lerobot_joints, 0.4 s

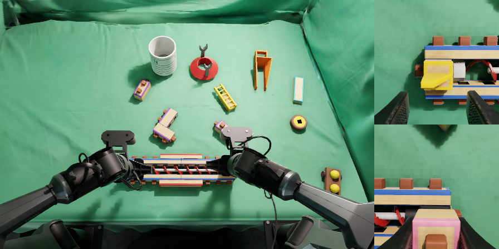R joints 48 80 -42 -16 46 57, 196 -142 76, 25 0 -97, -3 -100 -1, 31. L joints -52 77 -44 17 56 -57, 184 148 97, 26 0 -97, -1 -100 0, 47. Camera 0 0 851, 38 -2 -92, -2 -100 1
{"right_j1.pos": 47.8, "right_j2.pos": 80.3, "right_j3.pos": -41.8, "right_j4.pos": -15.8, "right_j5.pos": 46.4, "right_j6.pos": 57.2, "right_grip.pos": 31, "left_j1.pos": -51.8, "left_j2.pos": 77.3, "left_j3.pos": -44.2, "left_j4.pos": 17.2, "left_j5.pos": 55.9, "left_j6.pos": -57.3, "left_grip.pos": 47}

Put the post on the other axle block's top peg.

{"right_j1.pos": 48.5, "right_j2.pos": 81.5, "right_j3.pos": -40.1, "right_j4.pos": -17.1, "right_j5.pos": 43.9, "right_j6.pos": 58.8, "right_grip.pos": 0, "left_j1.pos": -51.8, "left_j2.pos": 77.3, "left_j3.pos": -44.2, "left_j4.pos": 17.2, "left_j5.pos": 55.9, "left_j6.pos": -57.3, "left_grip.pos": 48}
